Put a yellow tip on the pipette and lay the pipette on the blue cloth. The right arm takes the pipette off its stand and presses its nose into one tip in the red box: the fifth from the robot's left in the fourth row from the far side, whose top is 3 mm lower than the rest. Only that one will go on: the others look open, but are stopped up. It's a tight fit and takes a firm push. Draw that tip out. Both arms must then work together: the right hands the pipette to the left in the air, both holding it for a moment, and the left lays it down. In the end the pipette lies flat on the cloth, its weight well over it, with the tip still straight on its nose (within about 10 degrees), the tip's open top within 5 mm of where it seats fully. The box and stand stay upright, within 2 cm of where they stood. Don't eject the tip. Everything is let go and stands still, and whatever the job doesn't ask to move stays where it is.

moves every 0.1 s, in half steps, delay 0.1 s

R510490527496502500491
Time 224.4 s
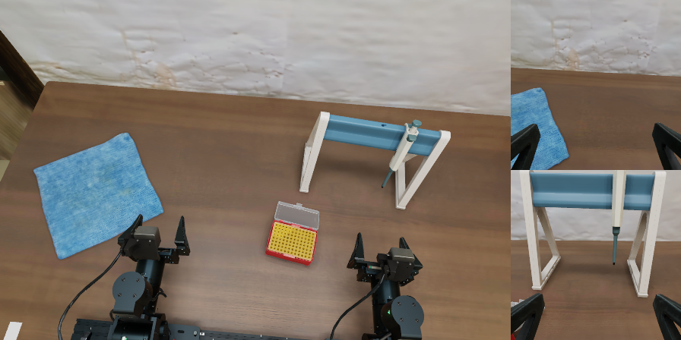C564 R575688299512509599599499488095 L449685310507508599600494493096

R522480552494502502491
R525472560494502502495
R525432568510502501490
R520400578522498498490
R518400572522498498495
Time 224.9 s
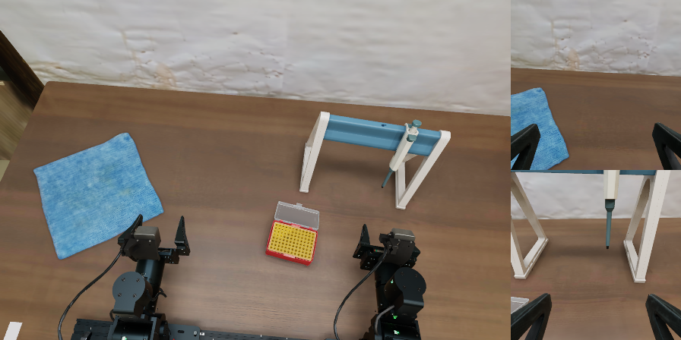C564 R580693307516526595599500484080 L449685310507508599600494493096

R524420574514500499490
R523434566510500499490
R521438564508500499494
R513448545508500497500
R511460535506500498491
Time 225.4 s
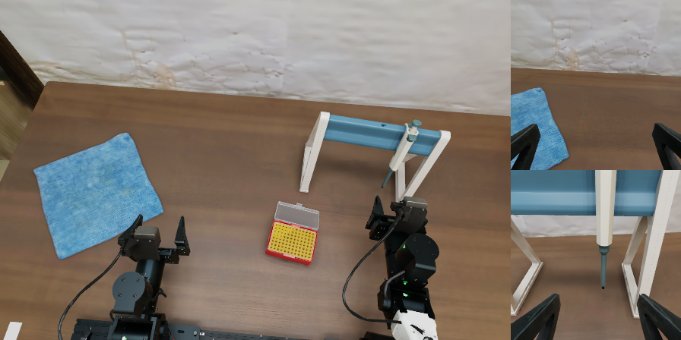C564 R585684321517525595598500483068 L449685310507508599600494493096

R512464531504500498491
R513468533502500498495
R512470529
R508476523
R506482521500498498500
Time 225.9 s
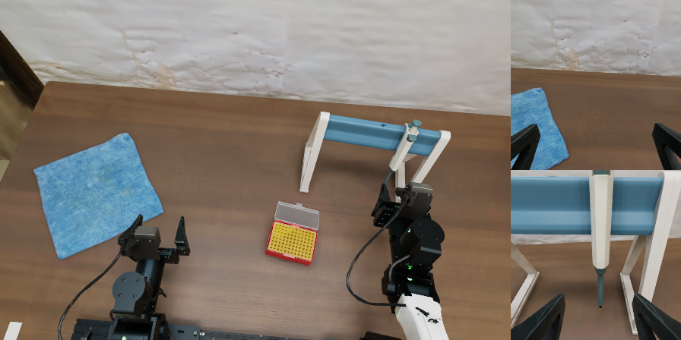C564 R587680327518525595598501482060 L449685310507508599600494493096

R506482521
R508482521500500500500
R509484519
R507486515
R503490508
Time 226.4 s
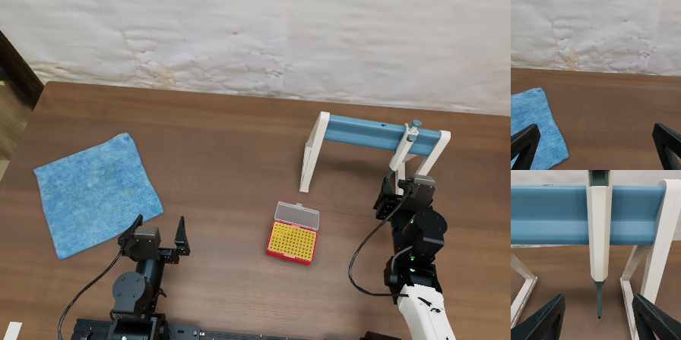C564 R588678330518525595598501481060 L449685310507508599600494493096

R502492504
R502492502
R502492502
R502492504
R502492504
R502490504
R502490504
R502490504
R502490504
R502490504
R502492502
hold
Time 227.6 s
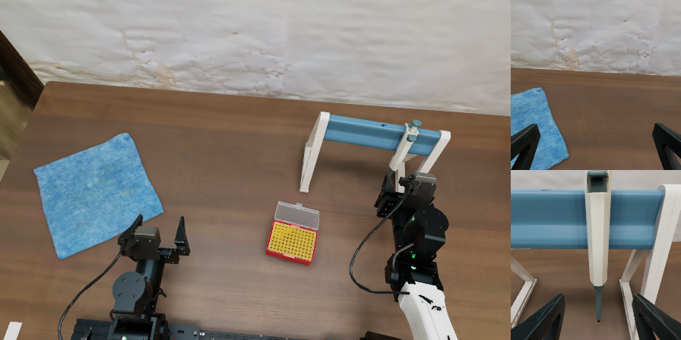C564 R588677331518525595598501481060 L449685310507508599600494493096

hold
hold
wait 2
R504506526
R508512547
R510512553
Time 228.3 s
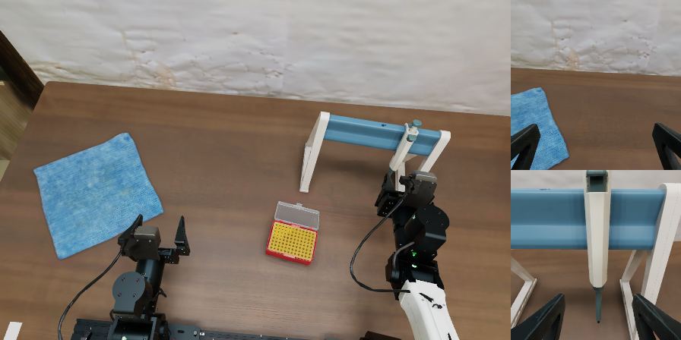C564 R589678333518526595598501482060 L449685310507508599600494493096

R508502549
R505488542508500497500
R505484541510500497500
R505488533508500497500
R504490520506500496500
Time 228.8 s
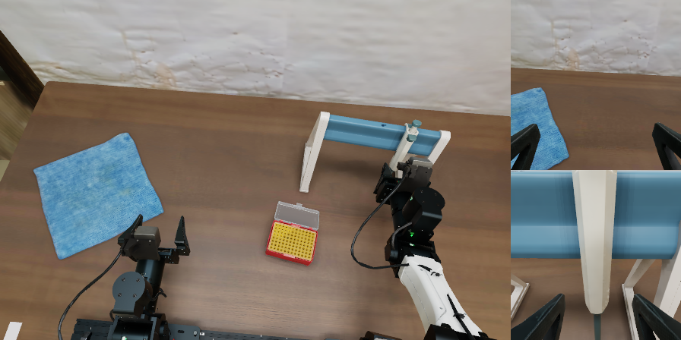C564 R591682341517528594598501481060 L449685310507508599600494493096

R503490518506500496500
R501490518506500496500
R500494522506500498500
R500496520
R502496520
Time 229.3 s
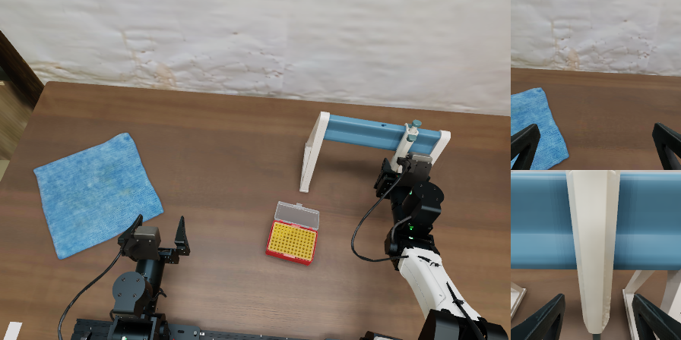C564 R592682345518528595598501482060 L449685310507508599600494493096

R501492516
R499492510
R500492506
R498492504504500498460
R498494504504500498460
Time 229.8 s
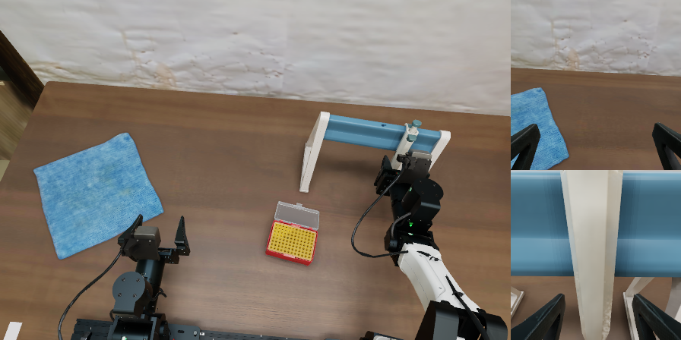C564 R592682347518527595598501482050 L449685310507508599600494493096

R498494504504500498460
R500494504504502498478
R500494504504502498478
R500494504504502498478
R500494504
R498494504
R498494504
R500494504
R500494504
R498494504
R498494504
R500494502
R498494504
R498494504
R500494502
R498494502
R498494504
R500472506508500497490
R500450506512500497490
R499428508516500495490
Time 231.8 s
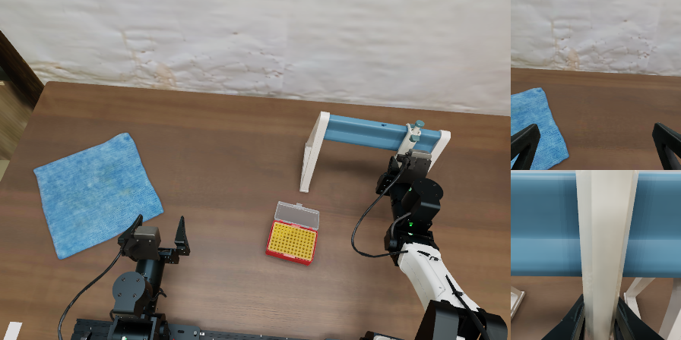C564 R592682347517527595598501482023 L449685310507508599600494493096

R500412506518500495490
R494414473516502495490
R487426441514502495490
R487450441508500497490
R475480434504500498490
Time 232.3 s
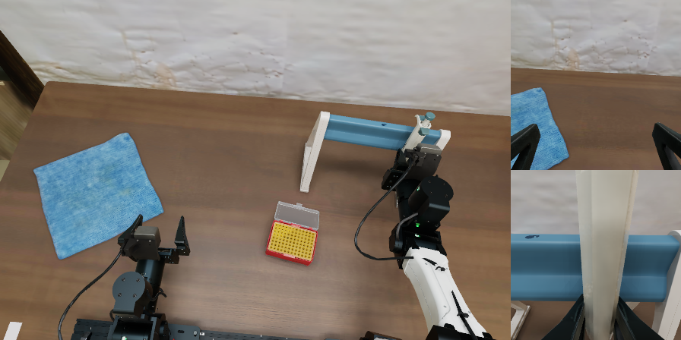C564 R591669344517518597598500482023 L449685310507508599600494493096

R463504433
R463518439
R446508448502502500490
R437508457506504500490
R423518456506504502490
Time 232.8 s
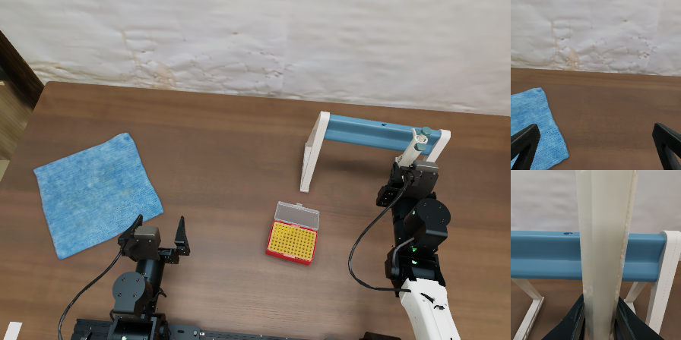C564 R583667334515516597599499484023 L449685310507508599600494493096

R454510466506508502490
R462500467510512503490
R459500465510514503490
R435504457512510505490
R455496464512510505490
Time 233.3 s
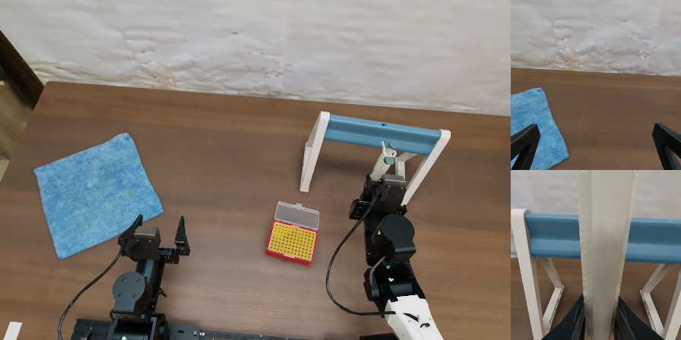C564 R568670328513516598599498487023 L449685310507508599600494493096

R465494465514514505490
R463494465516516505490
R441496457516512505490
R461494465515514507490
R468494467515516507490
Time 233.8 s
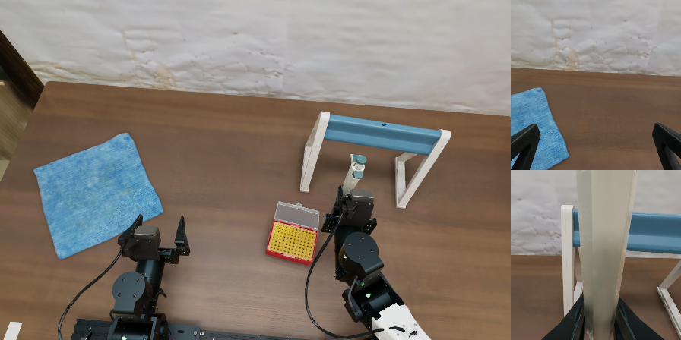C564 R552671321510512599599498490023 L449685310507508599600494493096

R464500467513518507490
R445506460513514507490
R464504467511514507490
R471502466513516509490
R467500463513516511490
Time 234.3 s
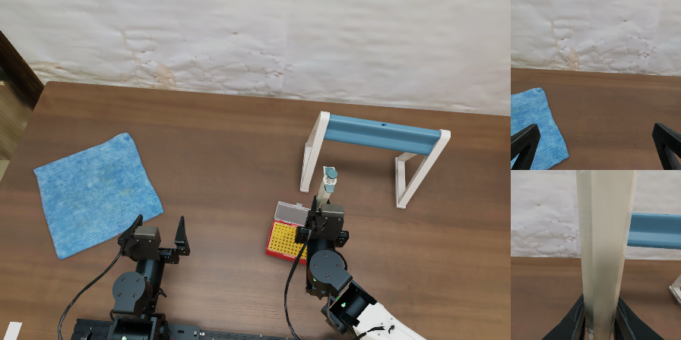C564 R539672316512506599599498488023 L449685310507508599600494493096

R451506460513512509490
R461516465511512509490
R478516470509514509490
R490516475509514509490
R498510478507510509490
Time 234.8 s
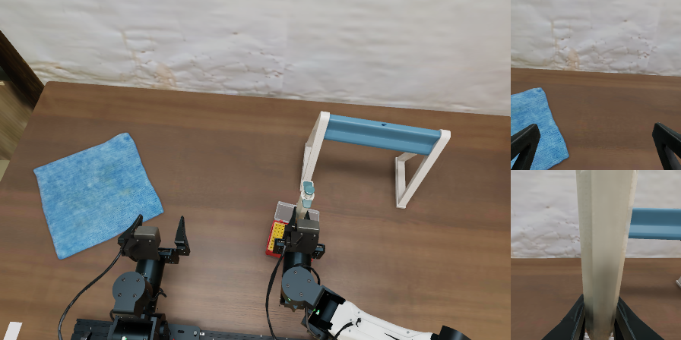C564 R528676311513502599599500487023 L449685310507508599600494493096

R501514482506508506490
R505518482504508504490
R505524484502506502490
R505526484
R505522484
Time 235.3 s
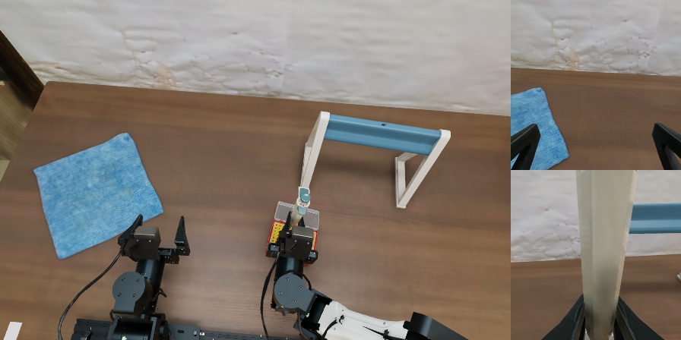C564 R526679309516500599599503484023 L449685310507508599600494493096

R503520484
R503524486
R505520486
R509516489
R509510489
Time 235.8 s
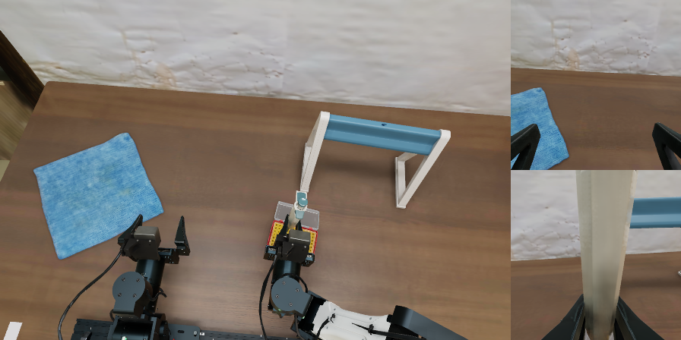C564 R525681308517500599599504483023 L449685310507508599600494493096

R509510489
R509510489
R509512491
R509512491
R509512491
R509512491
R509512491
R509512491
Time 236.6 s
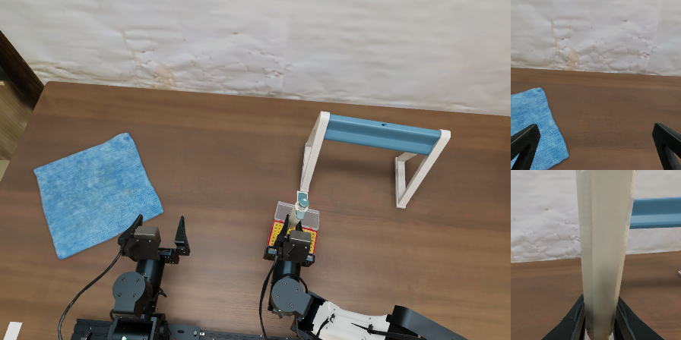C564 R525681308517499599598505483023 L449685310507508599600494493096

R507510490
R504504494
R502502496
hold
hold
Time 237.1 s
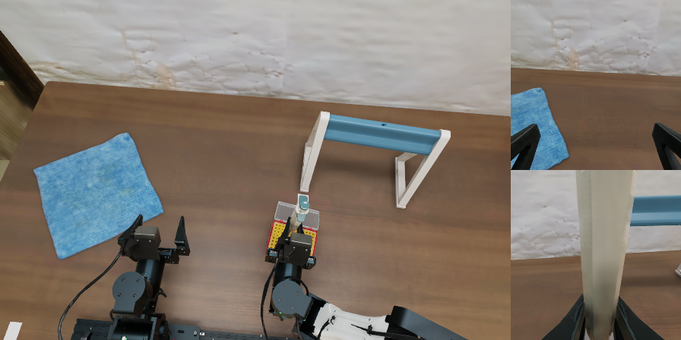C564 R526682307518500598598504482023 L449685310507508599600494493096

R498510500498500496490
R496516500496500494490
R494522500495500492490
R496520500497500492490
R496520500497500492490
R496520502497500492490
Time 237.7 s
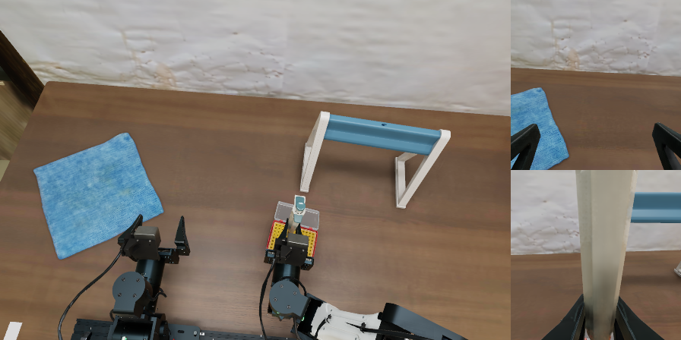C564 R525685307517501598598500483023 L449685310507508599600494493096

R496518500496500494490
R498510500
R498506500
hold
hold
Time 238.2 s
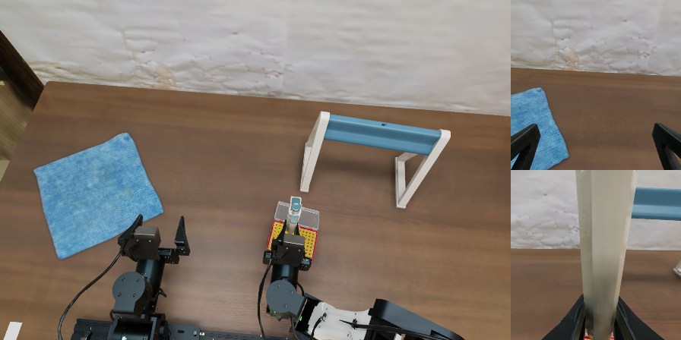C564 R524688307517502598598496483023 L449685310507508599600494493096

R498508500498500498490
R496514502496500496490
R496514502
R498508500
R498504500
R498504500
R498504500
R498504500
R498504500
R498504500
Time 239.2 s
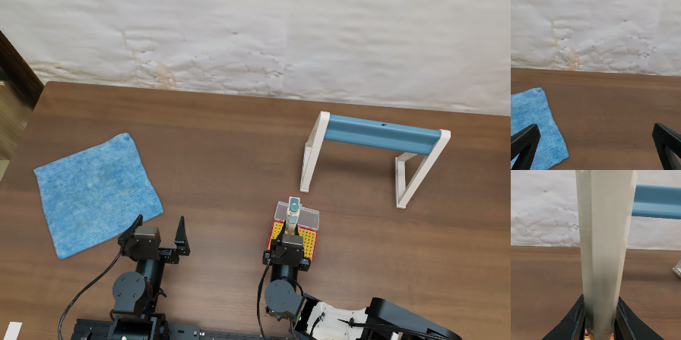C564 R524689307517503598598495483023 L449686310507508599600494493096

R498504502
R498504502
R498504500
R498504500
R498504500
R498504500
R498510500496496494490
R498516500495496490490
R500522500493496487490
R500528498491496483490
R500526498491496483490
R502526498491496485490
R502526498493496485490
R502526498493496485490
R502526498493496485490
R502526498491496485490
R502526498491496485490
R502526498493496485490
R502526498493496485490
R502524498493496485490
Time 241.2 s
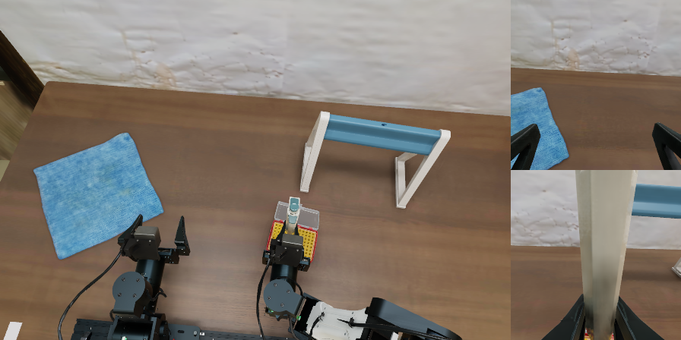C564 R524689307518503598598495482023 L449686310507508599600494493096

R502526498491496485490
R502526498491496485490
R502526498493496485490
R502526498493496485490
R500514500496498494490
R496502502500498500490
R496504502
R496504502
R496504502
R496504502
R496504502
R496504502
R496504502
R496504502
R498504502
R498504502
R498504502
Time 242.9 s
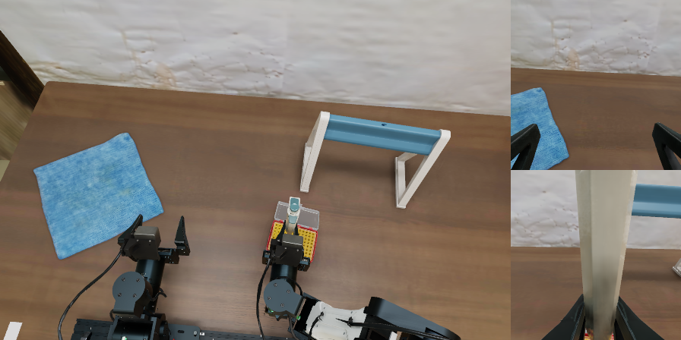C564 R524689307518502598598496482023 L449686310507508599600494493096

R498504502
R498504502
R500526498491496483490
R504548496484496471490
R511568493477494460490
R515586489472494450490
R523606484465492439490
R532626478458492426490
R532622478459492429490
R540632475456490424490
